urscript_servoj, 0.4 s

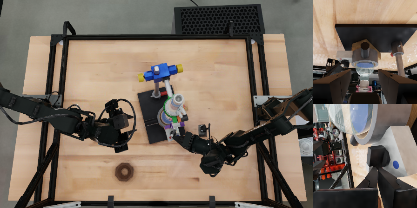R joints 36 103 38 25 48 121, -110 -73 90, 32 85 -42, -13 -40 -91, 0. L joints -19 82 49 -16 -24 -25, -61 90 148, 18 -69 -70, 97 25 0, 42. Camera -160 -3 949, 21 1 -98, 0 -100 -1
servoj([0.6211, 1.7904, 0.6616, 0.4445, 0.8395, 2.1189]) # right
rq_move(255) # right
servoj([-0.3304, 1.4377, 0.8551, -0.2725, -0.4164, -0.4324]) # left
rq_move(120) # left

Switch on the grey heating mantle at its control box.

servoj([0.6201, 1.6879, 0.7051, 0.2952, 0.8340, 2.1202]) # right
rq_move(117) # left
